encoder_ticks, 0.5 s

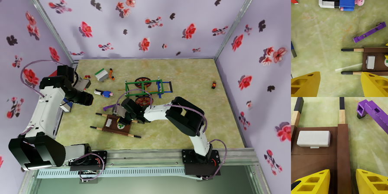R joints 60 119 66 7 -13 -13, 229 149 23, 15 69 -71, 98 -21 -1, 35. L joints 4 76 71 -70 5 18, 265 315 185, 25 -6 -97, -24 -97 0, 54. Camera -106 -5 847, 50 -1 -86, -1 -100 0
2736,3406,2804,2122,1895,1895,35,2093,2911,2851,1249,2106,2257,54

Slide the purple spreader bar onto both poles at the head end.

2735,3409,2807,2118,1897,1895,0,2093,2911,2851,1249,2106,2257,53
